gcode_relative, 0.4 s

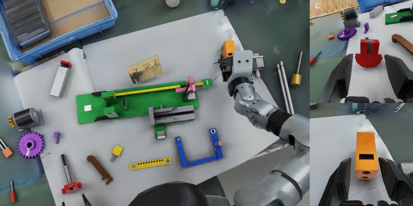R 354 -287 31, 85 -19 -50, -22 -98 0, 39. L 99 240 53, 98 9 -20, 4 -97 -25, 45. Camera 155 4 824, 17 -5 -98, -30 -95 0

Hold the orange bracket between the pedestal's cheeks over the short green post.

T1 G91 G1 X-0.3 Y-0.3 Z0.3 A0.0 B-0.1 C0.0 S0.0
T2 G91 G1 X0.0 Y0.0 Z0.0 A0.0 B0.0 C0.0 S45.9
